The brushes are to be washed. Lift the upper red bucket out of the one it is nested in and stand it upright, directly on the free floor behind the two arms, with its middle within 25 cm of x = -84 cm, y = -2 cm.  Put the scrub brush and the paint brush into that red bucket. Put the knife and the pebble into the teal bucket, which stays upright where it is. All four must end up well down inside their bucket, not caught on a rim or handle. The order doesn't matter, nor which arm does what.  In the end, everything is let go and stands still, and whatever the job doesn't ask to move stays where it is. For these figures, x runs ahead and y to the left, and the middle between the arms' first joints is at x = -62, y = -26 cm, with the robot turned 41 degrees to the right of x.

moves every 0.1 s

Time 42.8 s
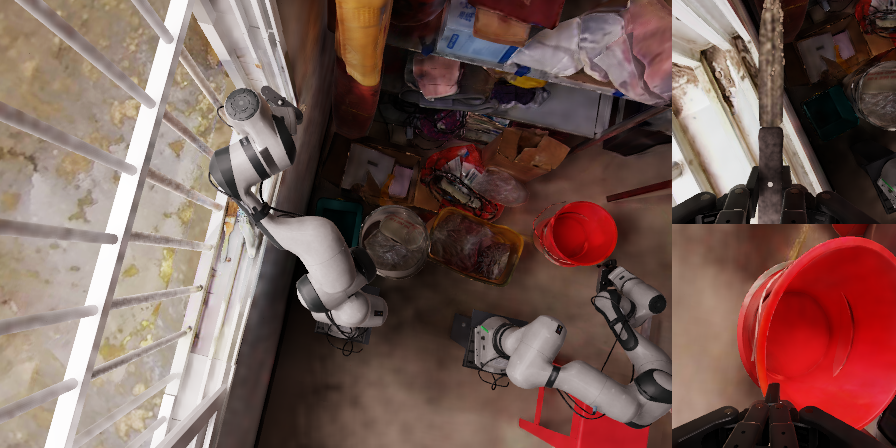C584 R783960246502592538496462592000e731830146 L452784335501600508578504437022e496774242

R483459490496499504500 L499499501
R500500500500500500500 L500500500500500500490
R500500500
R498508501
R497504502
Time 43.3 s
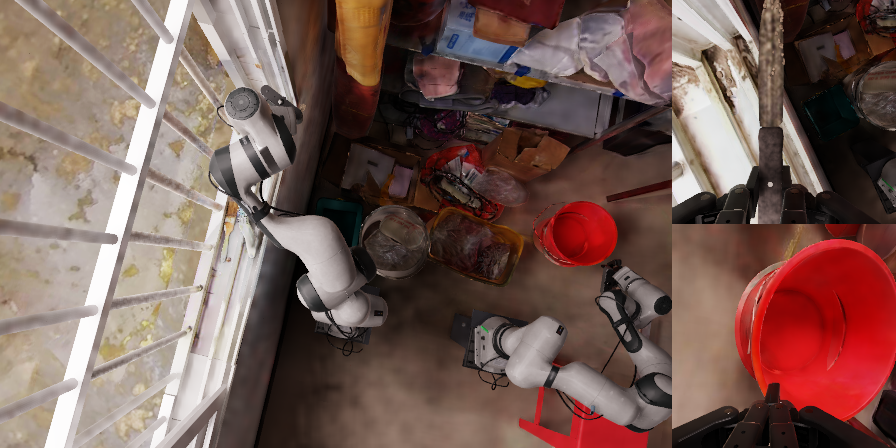C584 R784953246503592538497462592000e729826144 L452784336501600507578504437022e496774242

R497503501
R497503501e501504499
R497503501
R497503501e501500502
R497503501e501500502
R497503501
R497503501
R497503501
R497503501
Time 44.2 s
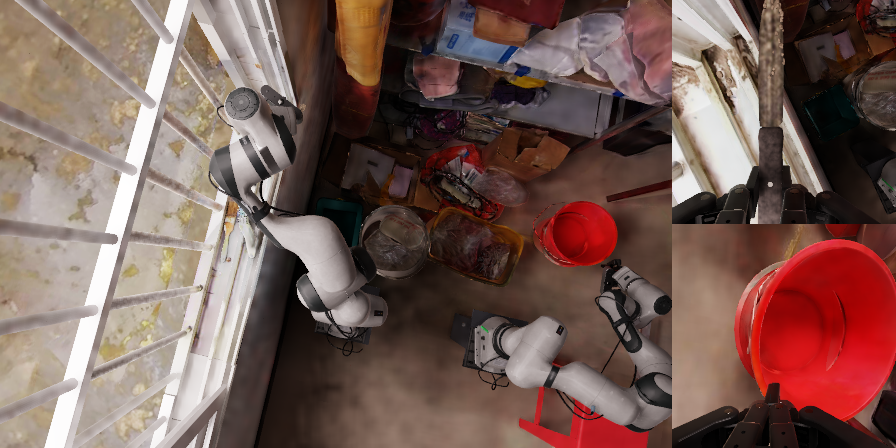C584 R784953247503592538497462592000e729826144 L452784336501600507578504437022e496774242

R498502501
R499501500
R499500500
hold
hold
R498511499500500501540
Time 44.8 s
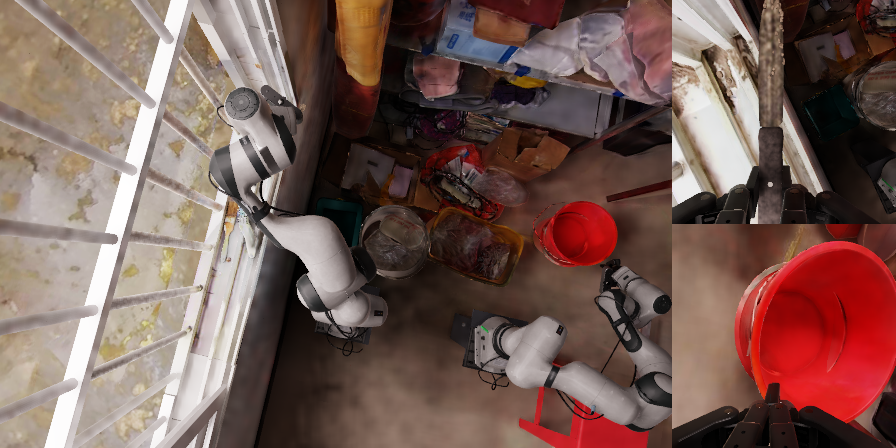C584 R783954247503592538496462592002e729827145 L452784336501600507578504437022e496774242

R495523498499500502540
R493533498498500503540
R493538500498499503538
R495540503499499502529
R498540505499499501519
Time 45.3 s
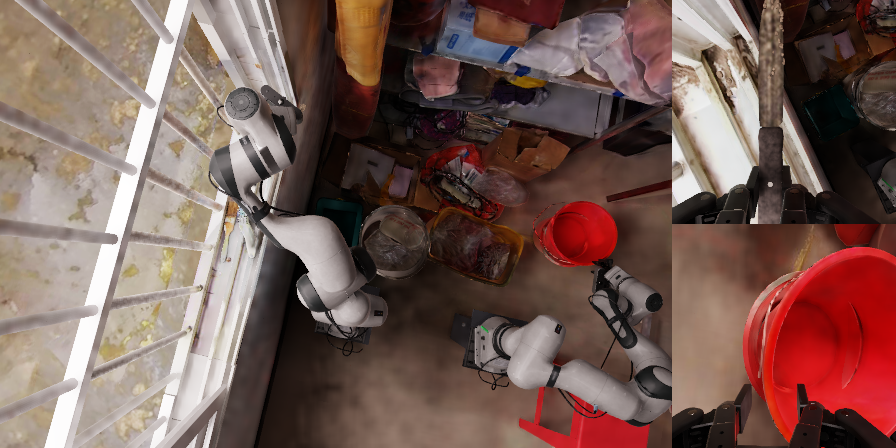C584 R779966246498593536498464593047e732832148 L452784336501600507578504437022e496774242

R501540509500499500509
R503539512
R504539515
R505538516
R506535515
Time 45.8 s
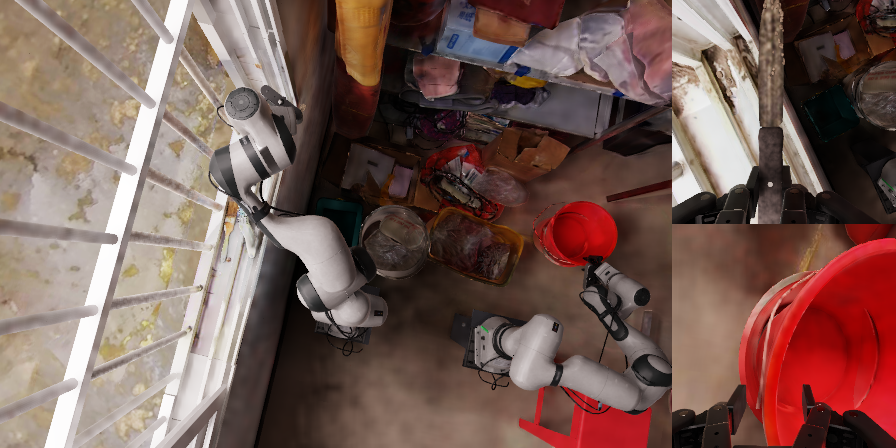C584 R778979249497593536497464593052e736841153 L452784336501600507578504437022e496774242

R507532514e505534512
R508521510e503525506
R509512506
R509504502
R509500500
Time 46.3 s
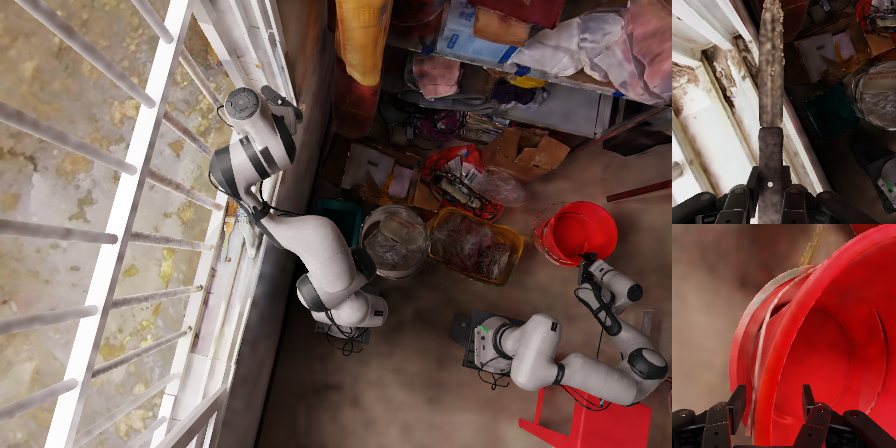C584 R778987253497593536497464593052e737850156 L452784336501600507578504437022e496774242

R508497499499502499460
R507497500499502499460
R506497500499501499460
R505497500499501499462
R505497500499501499473
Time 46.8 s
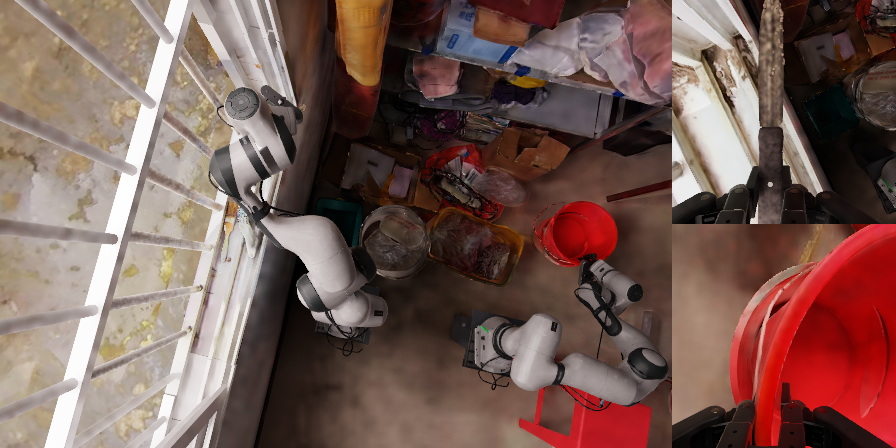C584 R778987252497593536497464593012e737850156 L452784336501600507578504437022e496774242

R505497500499501499483
R506496501500501499492
R506494502500501498494
R506494502500501498494
R505494502500501499494
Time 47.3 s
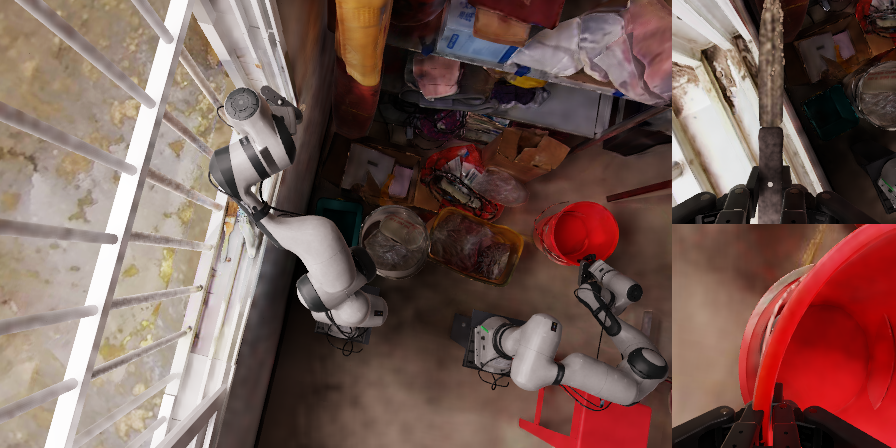C584 R778988252497594535497465594005e737850157 L452784336501600507578504437022e496774242

R505494502
R505494502
R505494502
R505494502
R504483502
R503473502
R501457499
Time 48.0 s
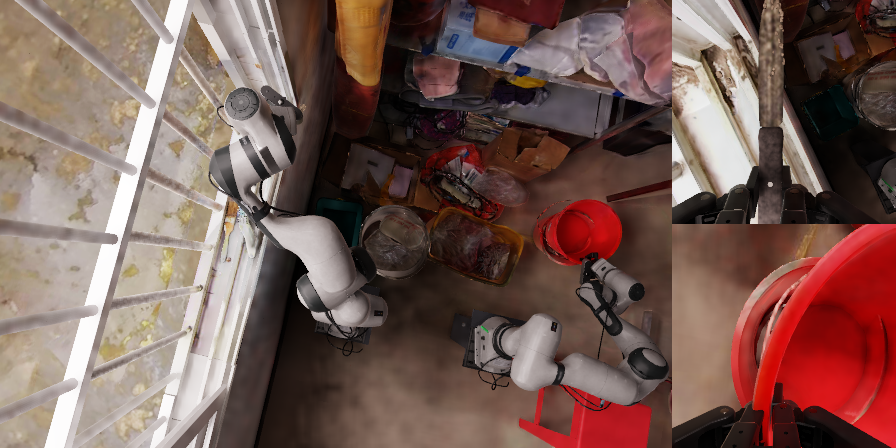C584 R780985254499593536497464593005e737849156 L452784336501600507578504437022e496774242

R499443494
R495427491
R491417489
R487412487
R484412486497499502494e473437470
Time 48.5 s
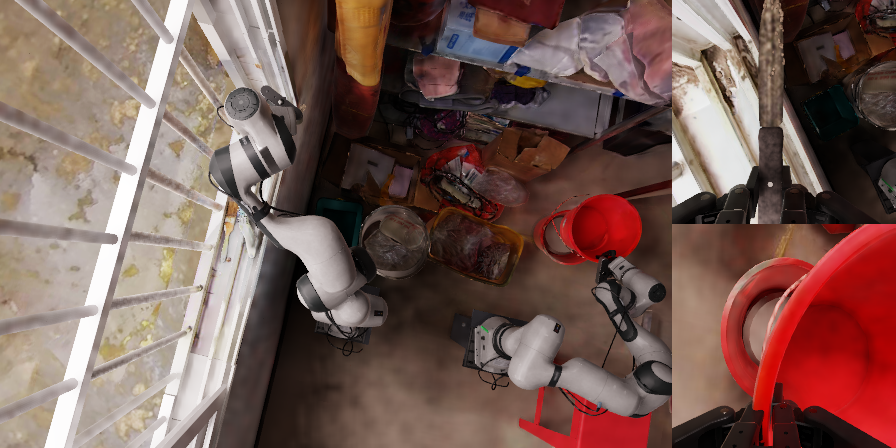C584 R785959256501593538498462593005e734835150 L452784336501600507578504437022e496774242

R482422485497498502494e473444472
R481433485497498502494
R481458486498498503494
R481479488498497503494
R482494490498497503494
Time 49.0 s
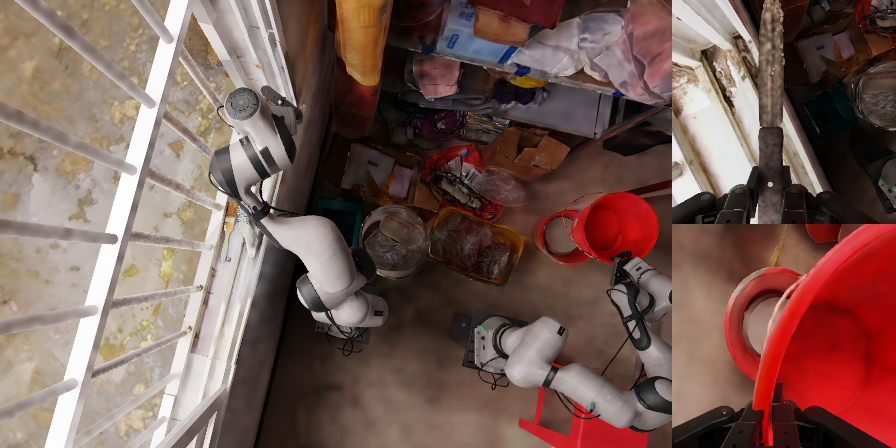C584 R784939254501593536499464593005e727822144 L452784336501600507578504437022e496774242

R483501493499497503494
R485501494499498503494
R487500494499498503494
R488500494499498502494
R489500494499498502494
R489500494499498502494
R489500494499498502494
R489500494499498502494
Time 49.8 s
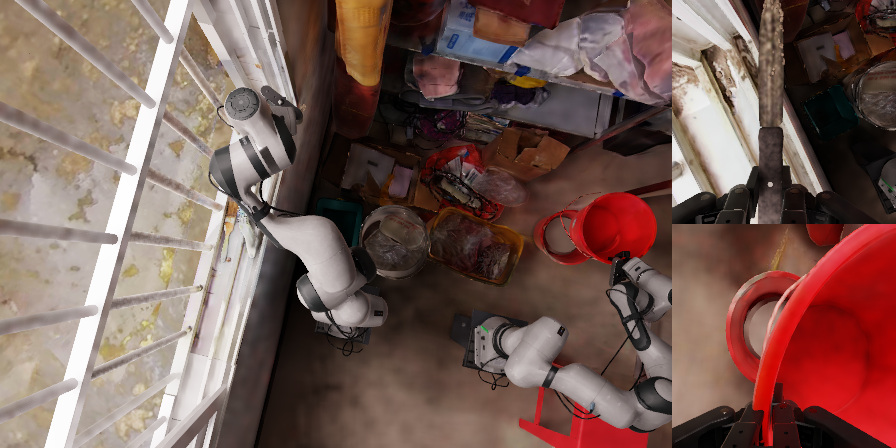C584 R782939254501593536498464593005e727821144 L452784336501600507578504437022e496774242

R489500494499498502494
R491500494
R494499494
R497499496
R498499497
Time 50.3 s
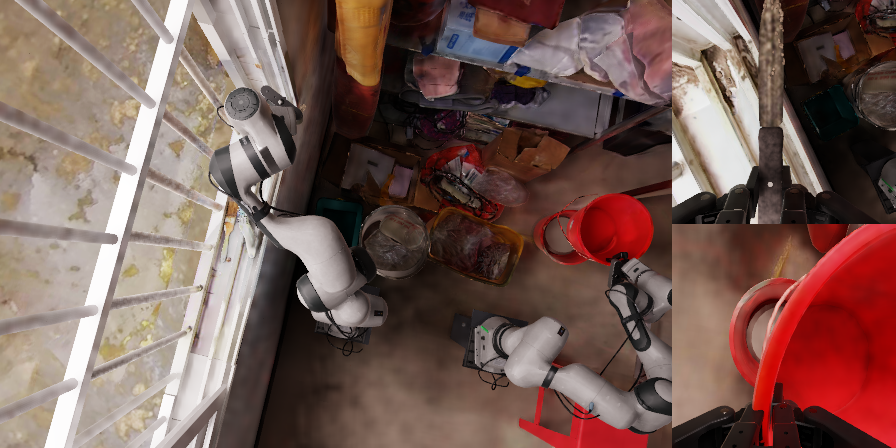C584 R780939253499594535497465593005e726820143 L452784336501600507578504437022e496774242

R498499499
hold
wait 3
R494490500500499500494 L513500494
R487482501500498500494 L527500487499502500490
R485479502 L531500485
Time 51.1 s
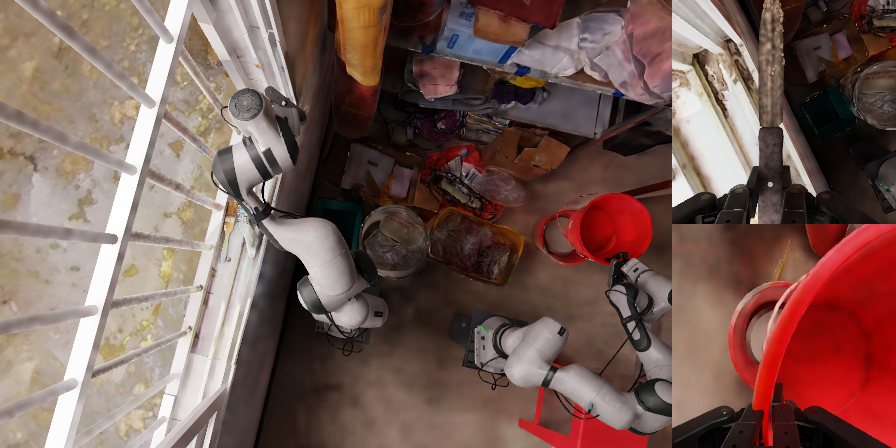C584 R778937253498593536497464593005e725819143 L456784334501600507577503436022e497773239

R482475501499497500494 L538500480499502501490
R481474500499496500494 L540501478500502500490
R479473501499496500494 L542502476500503500490
R478471501499496500494 L543507474500503500490
R477470501499496500494 L543511473500503500490
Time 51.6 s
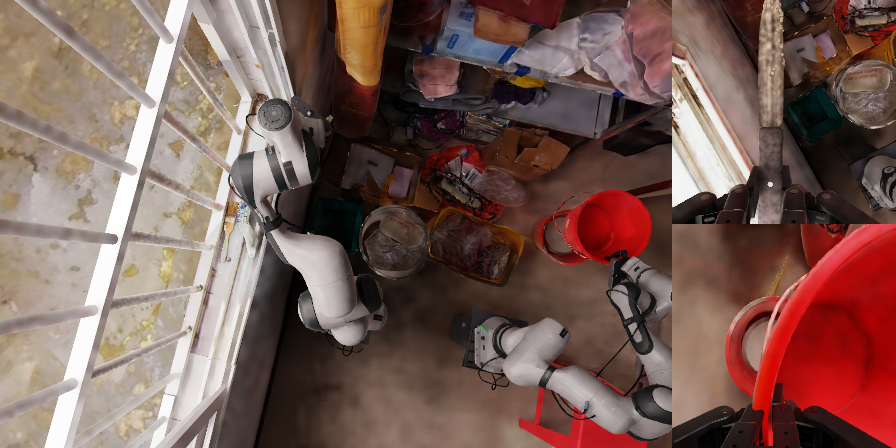C584 R771927254496594535492465593005e720812141 L471784328503600506574502432022e498770226

R477469501499496500494 L542514473500503500490
R478469501499496499494 L539520474499503500490
R478469501499496499494 L536525474499503500490
R478470501499496499494 L534529476499503500490
R478470502499496500494 L530534479
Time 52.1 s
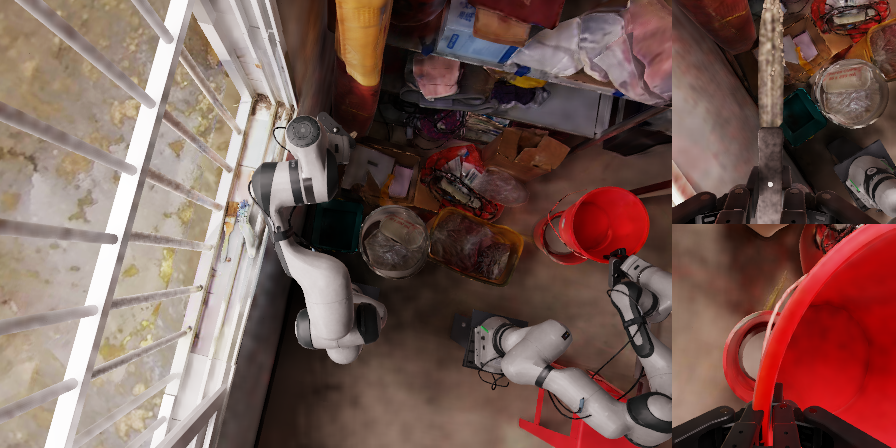C584 R763915256495594533487466593005e714806138 L486791319505600504569499428022e496769211

R478471502500496500494e485492489 L526538481499501502490
R479472503500496500494e487495488 L523540483499501502490
R479472503500497500494 L519543486
R479473504501497500494 L515545489499499503490
R479472505501497501494 L512546491499498503490
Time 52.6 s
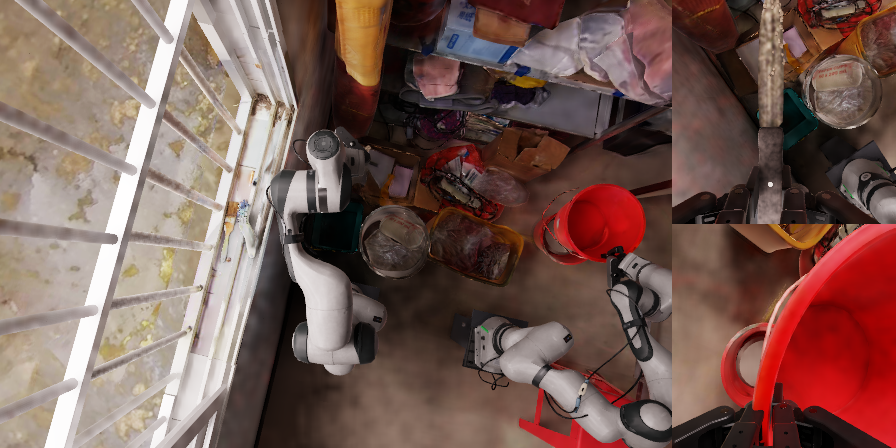C584 R754905257494595532482468593005e709802136 L496807315506600501567497426022e494771201

R478473505501497501494 L509547493499498503490
R478472505501497501494 L507547496499497504490
R478472505501496500494 L505546498499497504490
R478472506501496500494 L502545499500497504490
R478472506501496501494 L500545501500497504490
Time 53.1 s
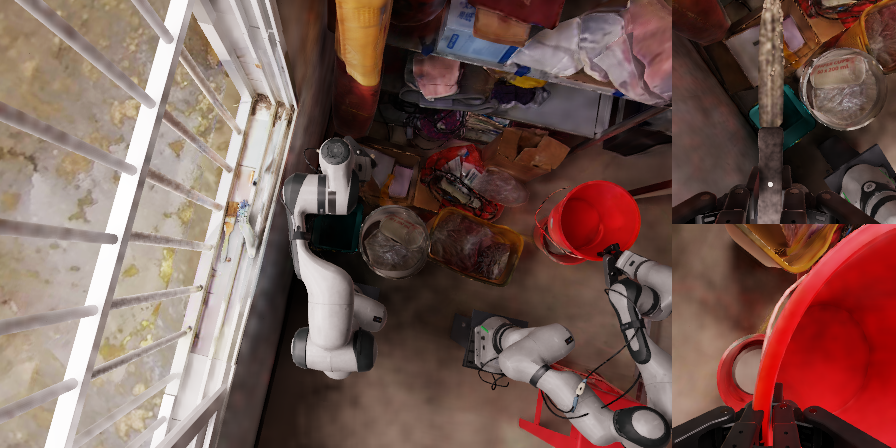C584 R745896258492595529476470592005e704799134 L500826314504600498567496426022e494771197

R478472506502497501494 L499544502500497504490
R477472506502497501494 L497544503500497504490
R476472507502497501494 L496544504500497504490
R476471507503497501494 L495544504500497505490
R475471508503497502494 L494544505500497505490
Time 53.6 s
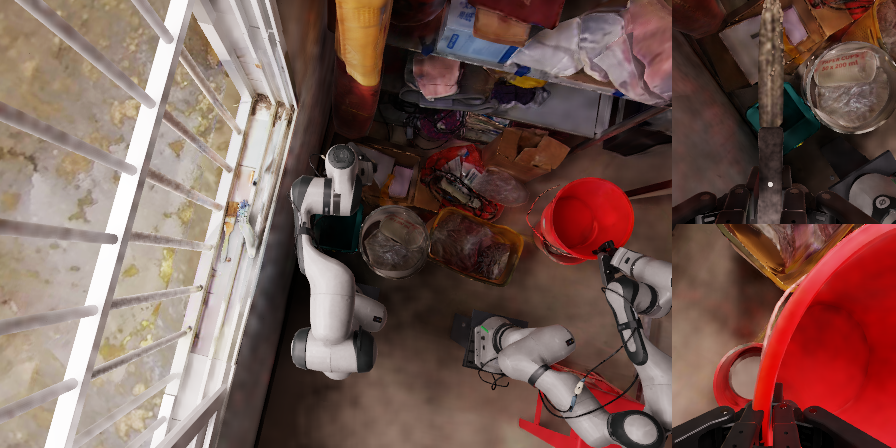C584 R735888260492596527470472591005e700797133 L502844314502600496568496427022e494771197

R474470508503497502494 L492545507500497505490
R474470508504498503494 L492545508499497505490
R474470508504498503494 L490545509499497504490
R473471507504499503494 L488546509499497504490
R473471507504499502494 L486546509499497504490
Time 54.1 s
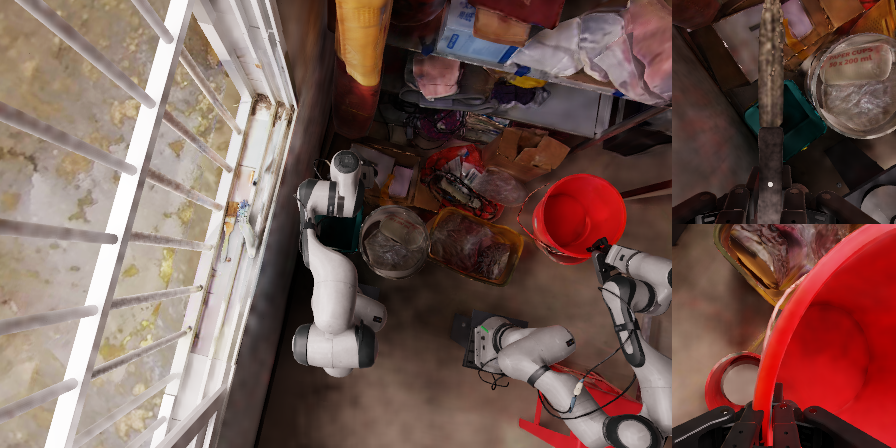C584 R725881262490596526465472589005e698796132 L502862315499600496568497427022e495771200

R472471507504499502494 L485546508499497504490
R472471507503499502494 L485546507499497504490
R472472507503499503494 L485546507499498504490
R472472508503499503494 L485546506499498504490
R471472509504499503494 L484547505499498504490
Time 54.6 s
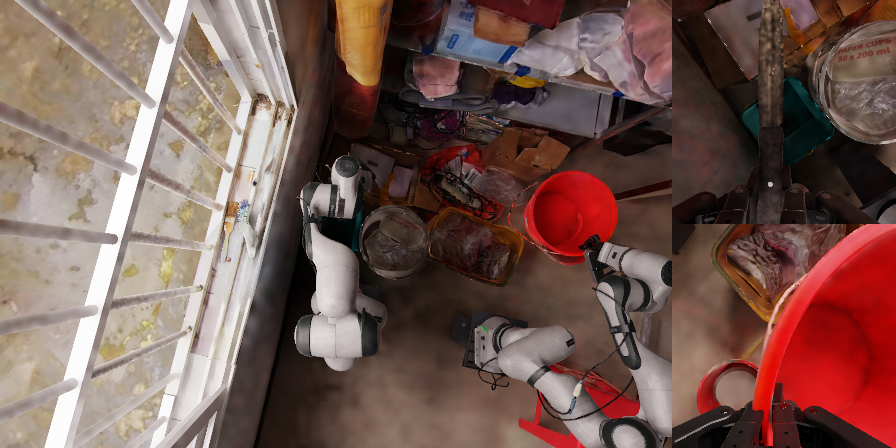C584 R716875264489596525460473588005e697796131 L502879315498600495568498426022e496770206

R470473509504498503494 L484546505499498504490
R469473510503498503494 L483547504499499504490
R468473510503498503494 L483547503499499503490
R468473511503498503494 L483547502499499503490
R467473511503498503494 L482547500499500503490
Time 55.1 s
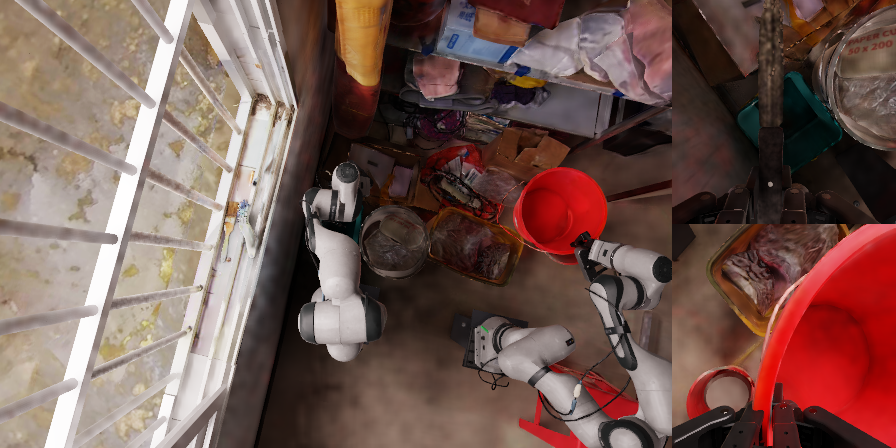C584 R704868266488596524455473585005e698796131 L501897314496600494568498426022e498769215

R467474511503499504494 L482548499
R467475510503499504494 L482548498
R468475510503499504494 L481548496499501502490
R468476510503498503494 L480548495
R468476510503498503494 L480547494499502502490
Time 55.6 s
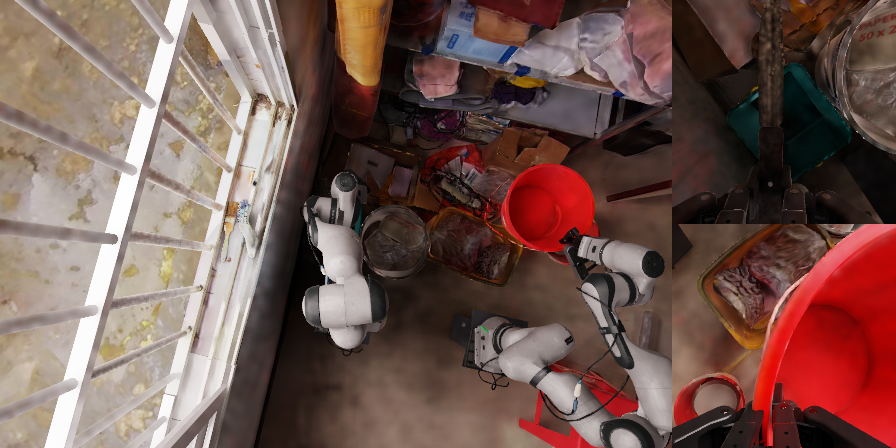C584 R691863270486596523451473583005e699795134 L498916310495600494566499425022e502770227

R467476510503498503494 L480547492
R467476510503498504494 L480547491500501501490
R467476511503499504494 L480547490
R468476511502499503494 L479547489500501501490
R468477511502499503494 L478548488500501501490
